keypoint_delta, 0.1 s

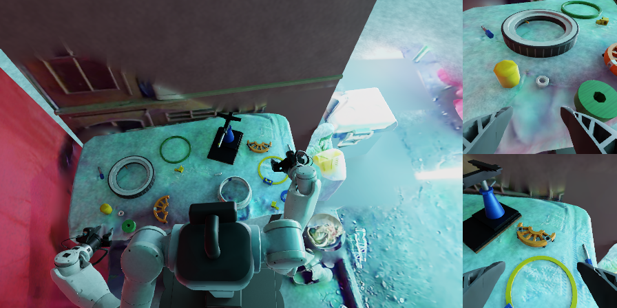R 235 1141 636, -26 60 76, 95 2 31, 82. L -557 1237 326, 13 68 73, 99 -2 -16, 54. Camera 1320, 0 86 50, 100 0 0

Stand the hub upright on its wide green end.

L537464500505513491472512487
